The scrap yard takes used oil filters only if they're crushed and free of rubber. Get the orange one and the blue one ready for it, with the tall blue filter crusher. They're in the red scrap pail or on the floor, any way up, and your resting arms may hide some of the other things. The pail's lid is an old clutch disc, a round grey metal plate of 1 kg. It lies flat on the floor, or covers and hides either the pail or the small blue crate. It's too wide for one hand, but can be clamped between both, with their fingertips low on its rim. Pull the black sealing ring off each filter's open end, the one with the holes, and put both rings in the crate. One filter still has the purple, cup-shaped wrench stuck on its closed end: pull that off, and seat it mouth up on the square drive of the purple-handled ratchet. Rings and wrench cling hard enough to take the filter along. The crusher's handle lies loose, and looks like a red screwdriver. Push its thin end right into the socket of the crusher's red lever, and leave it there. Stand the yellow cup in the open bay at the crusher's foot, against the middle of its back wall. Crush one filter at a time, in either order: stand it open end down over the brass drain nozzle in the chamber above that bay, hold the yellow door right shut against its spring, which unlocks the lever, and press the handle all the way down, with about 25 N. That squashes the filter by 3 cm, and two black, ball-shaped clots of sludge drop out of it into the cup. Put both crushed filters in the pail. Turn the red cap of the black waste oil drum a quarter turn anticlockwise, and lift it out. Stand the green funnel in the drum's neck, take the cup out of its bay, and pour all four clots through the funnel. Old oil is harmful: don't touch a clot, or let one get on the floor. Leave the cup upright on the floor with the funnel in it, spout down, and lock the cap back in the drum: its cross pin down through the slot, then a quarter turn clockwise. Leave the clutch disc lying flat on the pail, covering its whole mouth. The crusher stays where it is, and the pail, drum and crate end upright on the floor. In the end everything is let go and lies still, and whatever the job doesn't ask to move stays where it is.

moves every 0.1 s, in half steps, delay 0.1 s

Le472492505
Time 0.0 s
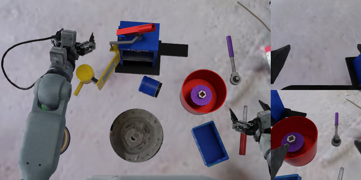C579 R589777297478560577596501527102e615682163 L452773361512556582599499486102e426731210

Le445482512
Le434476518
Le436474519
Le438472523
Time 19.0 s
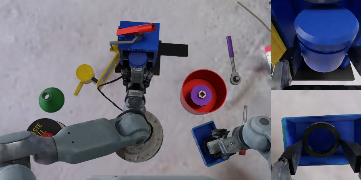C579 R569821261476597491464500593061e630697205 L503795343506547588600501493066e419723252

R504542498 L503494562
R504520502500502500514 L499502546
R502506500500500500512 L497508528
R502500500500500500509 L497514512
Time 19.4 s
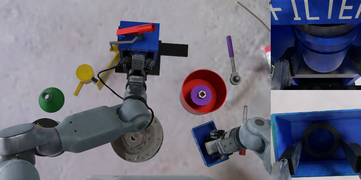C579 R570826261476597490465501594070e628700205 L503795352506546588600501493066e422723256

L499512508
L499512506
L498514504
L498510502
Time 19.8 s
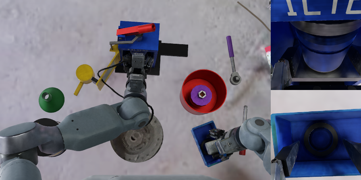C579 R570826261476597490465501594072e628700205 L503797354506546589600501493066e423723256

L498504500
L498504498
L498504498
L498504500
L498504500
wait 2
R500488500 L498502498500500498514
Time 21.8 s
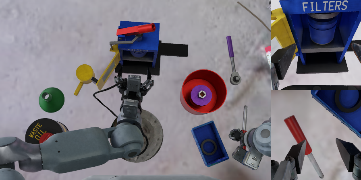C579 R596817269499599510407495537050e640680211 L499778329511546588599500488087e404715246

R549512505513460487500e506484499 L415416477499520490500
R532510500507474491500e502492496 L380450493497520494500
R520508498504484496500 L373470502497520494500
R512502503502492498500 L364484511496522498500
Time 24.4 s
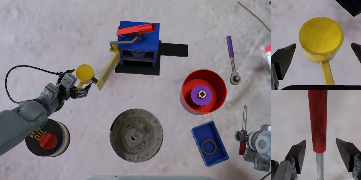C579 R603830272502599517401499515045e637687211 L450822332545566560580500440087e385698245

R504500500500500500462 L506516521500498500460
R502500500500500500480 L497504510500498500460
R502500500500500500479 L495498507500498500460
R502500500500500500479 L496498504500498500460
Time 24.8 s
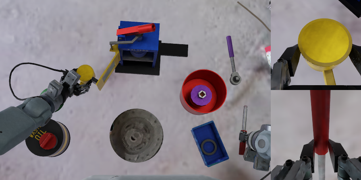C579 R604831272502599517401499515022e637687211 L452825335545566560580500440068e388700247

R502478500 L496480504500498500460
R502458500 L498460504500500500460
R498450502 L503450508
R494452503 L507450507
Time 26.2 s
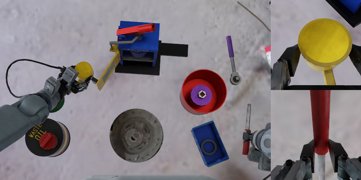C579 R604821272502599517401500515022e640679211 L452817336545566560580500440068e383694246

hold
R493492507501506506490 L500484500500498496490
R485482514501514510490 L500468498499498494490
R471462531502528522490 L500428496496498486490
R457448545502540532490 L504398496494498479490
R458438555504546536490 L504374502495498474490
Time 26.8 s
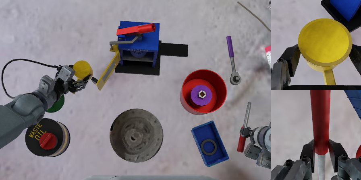C579 R599816276492598517406487532022e641676212 L451807335548565559581492442068e379689243

R456436555504548538490 L510370497495498474490
R459438549502546536490 L515370492493498471490
R457438547500546538490 L525370489492498467490
R459438543500548538490 L544382481490496463490
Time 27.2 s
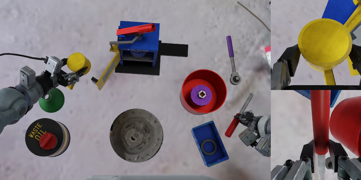C579 R588801288470592526435460565022e644668213 L453778334561555558579469447068e371675237

R462440540500548536490 L563394471485496457490
R462440537500546538490 L594434455480498452490
R462440537500546538490 L607468448478498450490
R464442534498546538490 L620490440476498448490
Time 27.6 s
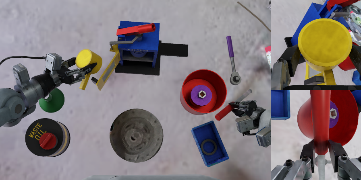C579 R580787297457581540477447582022e645661214 L470762327575539554564438456068e371674235

R461442533499546540490 L618496440476498448490
R463444532498546538490 L616500441472496449490
R463444532499546540490 L610502443470496451490
R462442535501544542490 L599502447472494451490
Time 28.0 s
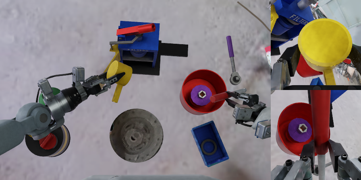C579 R574776305452569554518447583022e646657215 L492760318583520551540414470068e375685236

R464444534501544542490 L587506450470492451490
R464444534499544542490 L564512457473494457490
R464442534499544544490e489544455 L546512465478494462490
R464440538501544544490e483560442 L524514477485494478490
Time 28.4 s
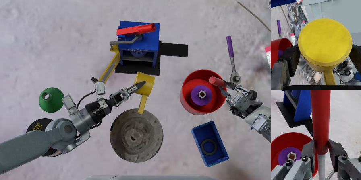C579 R566763313455553572564463568022e644662210 L509760309584499554505401491068e384701235

R466442538501544544490 L516510482492498487490
R466442540501544546490 L505502493497498492490
R467438544501544548490 L502502496
R469438546499544548490
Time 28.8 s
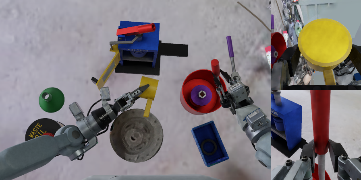C579 R561753321466540585591490541022e638677199 L511761307583496556499400494068e387705234

R467438548499544548490
R467438550497542549490
R467440550498542551490
R470438554498540553490
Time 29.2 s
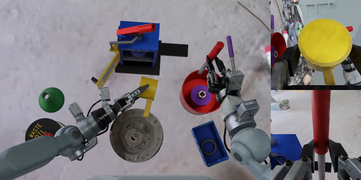C579 R556742331483534592597524509022e623699192 L511761307583496556499400494068e387705234

R468442552496540555490
R472440555496540553490e375616518
R468442556494538555490
R472440557494538557490
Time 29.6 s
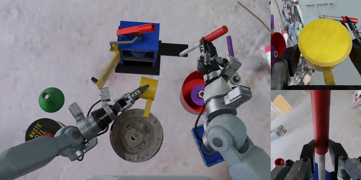C579 R551734340497536593578559479022e600720195 L511761307583496556499400494068e387705234

R472440557496538555490
R459466547499530540490
R444494535499518526490
R462510516497508512490e484510540
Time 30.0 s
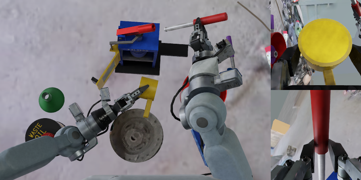C579 R543727349506539592550578463022e579733205 L511761307583496556499400494068e387705234

R487502506e519500526
R498498504
hold
hold
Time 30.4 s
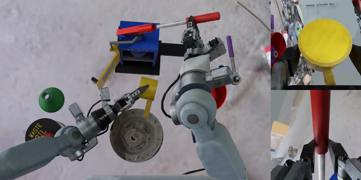C579 R541728350506540592549579463022e577734208 L511761307583496556499400494068e387705234

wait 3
R498504500
R494508499
R490510499500498502490e532494513
R492510499e542492517
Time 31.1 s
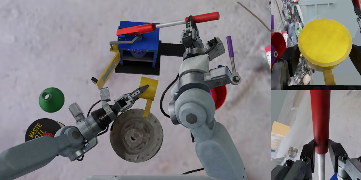C579 R540729350506540592548580463022e578733209 L511761307583496556499400494068e387705234

R494506503
R488506501
R488508501
R488506501e518496518
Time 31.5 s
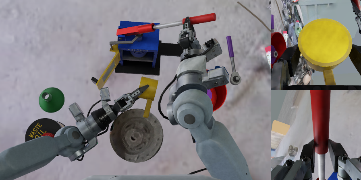C579 R538730350505540592548579463022e582733212 L511761307583496556499400494068e387705234

R488508501e523496522
R488508501
R488510499
R488508501
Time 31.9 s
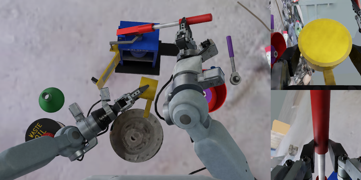C579 R536732350505539592548579463022e584732214 L511761307583496556499400494068e387705234

R488510501e510498515
R488510501e514496519
R488508501
R488510499
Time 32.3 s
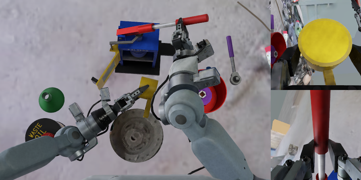C579 R534733350505539592548580463022e585732216 L511761307583496556499400494068e387705234

R490510499
R488510501e506498513
R488510501e508498517
R488510501
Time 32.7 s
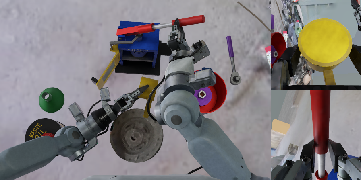C579 R531735351505539592548580463022e585733217 L511761307583496556499400494068e387705234

R488510501
R488510501
R488510499e506498513
R490510499e510498517
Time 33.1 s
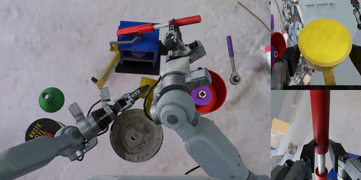C579 R529736351506539592548580463022e584733219 L511761307583496556499400494068e387705234

R492508501
R492508499
R500500500500500500490
hold
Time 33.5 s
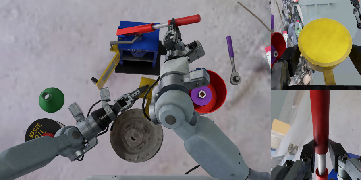C579 R529736351506539592548580463022e585732221 L511761307583496556499400494068e387705234

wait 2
R500500500500500500524 L500498502
R500500498500500500524 L498496504
R500500500500500500520 L498498504
R500500500500500500506 L498498504
R498496486500500500496e514496502 L498498504
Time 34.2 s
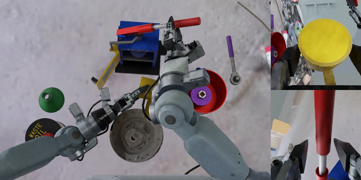C579 R529736351506539592548580463044e586732220 L511761307583496556499400494068e387705234

R497490474e518494496 L498498504
R492488445504488500500 L498498504
R487494417506476501500
R485522399507464505500
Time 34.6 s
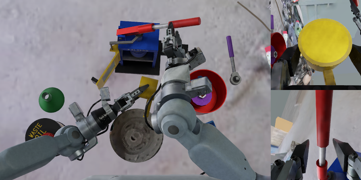C579 R528734341498536593551581470040e597726214 L511761307583496556499400494068e387705234

R480536396507454509500e628404403
R485552387498456514500e619390412
R487554381491460523500
R486552379487466532500
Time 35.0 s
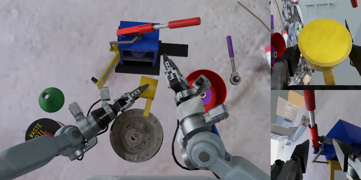C579 R522742319463531588545588487040e618708198 L511760307583496556499400494068e387705234

R486558379484472538500
R487560381487480542500e523440451
R489562385491486543500e498468448
R492562394497492541500
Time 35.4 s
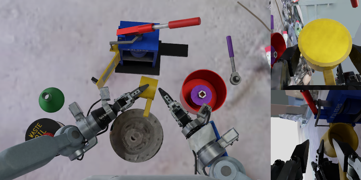C579 R517750295440520577516598487040e627695190 L511760308583496556499400494068e387705234

R493558404502494538500
R494548430503496526500
R499540456502498514500
R500516480
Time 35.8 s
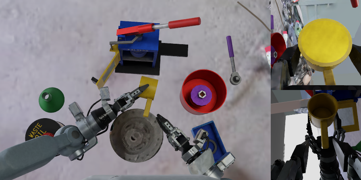C579 R516757281435504576495599490040e623696184 L511760308583496556499400494068e387705234

R499510492
hold
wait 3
R484500516
R468502534500500498500
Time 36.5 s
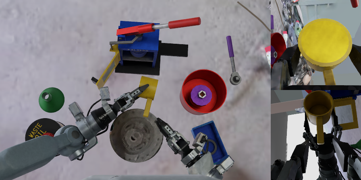C579 R515759281435505576495599490040e620699184 L511760308583496556499400494068e387705234

R463500544
R463498544
R479498525500498500460
R495500507500498498460
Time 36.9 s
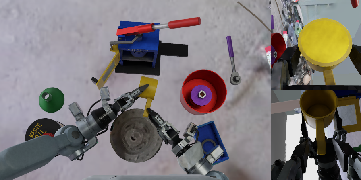C579 R508759289435505576496599490028e617704185 L511760308583496556499400494068e387705234

R500502500500500498473
R500500500500500500487
R500500500500500500487
R500500500500500500487
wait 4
L500500500500500500523
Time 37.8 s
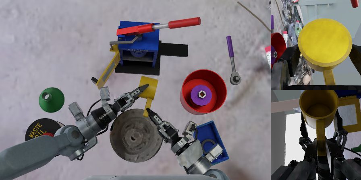C579 R508759289435505575496599490014e617704186 L511760308583496556499400494068e387705234

L500500500500500500523
L500500500500500500519
L500502500500500500506
L489502493
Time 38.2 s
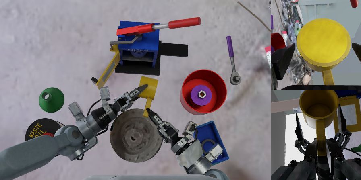C579 R508759289435505575497599490014e617704186 L511760308583496556499400494089e387704234

L478504484
R498508504499500494490 L452508467500502502500
R497516508498498486490 L432506453500502504500
R494530519497496472490 L436506469518512518460
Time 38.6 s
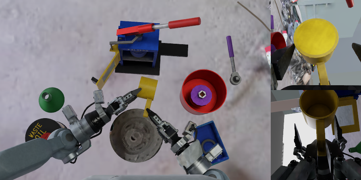C579 R508762289434510575502599488014e617705187 L502760303583496555500400493089e383700233

R491544527497494460490 L452498487537522528460
R490548533499494454490 L451494528548522533460
R488552536496494450490 L452500542548522535460
R486550536497494452490 L446504558548524535460
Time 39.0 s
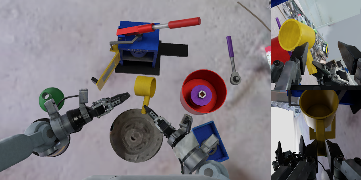C579 R507776294439536571537592485014e617708192 L493760303592501539518410461035e378692235

R484546538497492454490 L441506565548524535465
R484550536497492452490 L432510576548522535481
R484550538499494452490e448554536 L430510576548522533500
R482552536497494452490e436558537 L428514579548522535500
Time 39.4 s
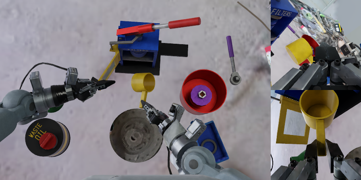C579 R505788301453559566569571486014e610717201 L481762315596514522526436428000e378688242

R486558534494494450490 L432516578548522535500
R486556536496492450490 L443548569548522533500
R486558536496492450490 L452582556548522533500
R488560536494492450490 L471616527538520530500
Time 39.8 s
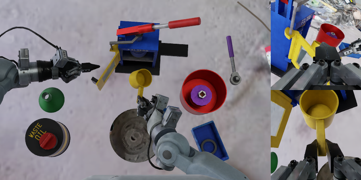C579 R503801307476575561591539488014e595727211 L470772327594531513522473406000e382690251

R486562536494492450490 L481632512531516525500
R490554533497494456490 L492628501524512519500
R491550525496496462490 L492616497520508518500
R496536517497496474490 L491580495513506513500
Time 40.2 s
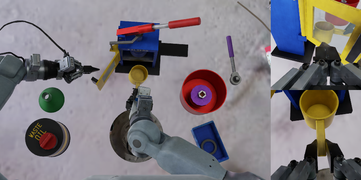C579 R501812313499582558599507491014e580734222 L469796329590543511514497401000e391698258

R497522512498498484490 L493550495507504507500
R505510506499500490490 L494526501
R498502504 L498512498e505512493
L498504498e503508492
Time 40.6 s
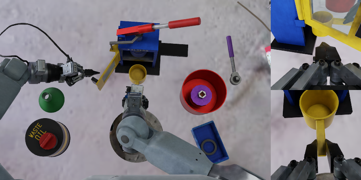C579 R501815314504582557600500492014e574735226 L468802329588545511512500401000e394701259

hold
hold
L500504498
hold
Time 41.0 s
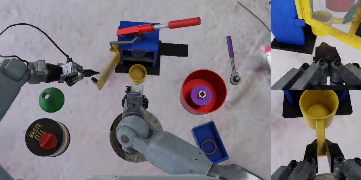C579 R501815314505582557600500492014e573735226 L468802329588545511512500401000e395702259

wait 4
R501500510
R500502518
R501504542
R503508560500500502490e499494548
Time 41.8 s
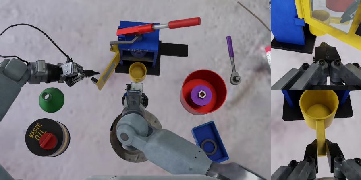C579 R501815318504582557600500493014e573735229 L468802329588545511512500401000e395702259

R508506574e498492557
R509506576
R506508552
R504506532
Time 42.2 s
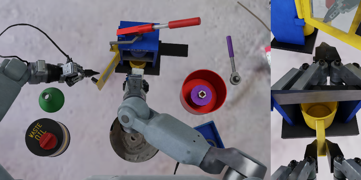C579 R501816332504582558600500492014e571734238 L468802329588545511512500401000e395702259

R504512518
R502512514e507492527
R501508508e511494523
R503502506
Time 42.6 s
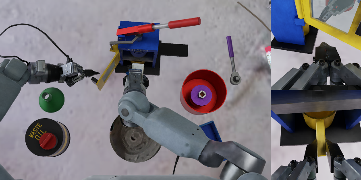C579 R501818334504582557600501492014e571733241 L468802329588545511512500401000e395702259

hold
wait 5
R504500500500500500527
R504500500500500500527
R502500500500500500522
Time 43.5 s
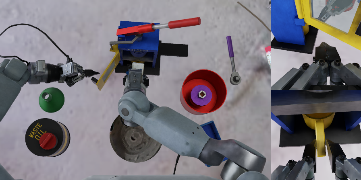C579 R502818335504582557600500492034e571733243 L468802329588545511512500401000e395702259

R496500498500500502507
R497492488e515494510
R497486476e521494506 Le503510490
R494462462502496500460 Le503512488
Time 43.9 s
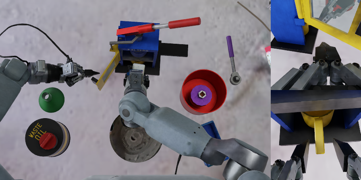C579 R502818333504582557600501492040e573732243 L468802329588546510512500401000e395702258

R488442445502496502460
R481408460507492505473 L509500493
R476378487511486507492 L519498488
R477362507515486508500 L541500473500496498500
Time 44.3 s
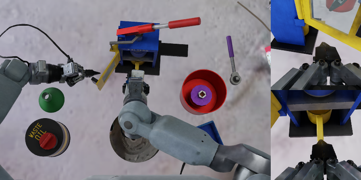C579 R500800326500579561600502497000e580731240 L470802328588545511513500401000e394703256

R473360513515486510500 L558500463500492498500
R475360513513484511500 L574500457498488498500
R479360514515486510500e518494502 L581496465500482498500
R482358518515486508500e513494507 L592494476500480498500e497518456
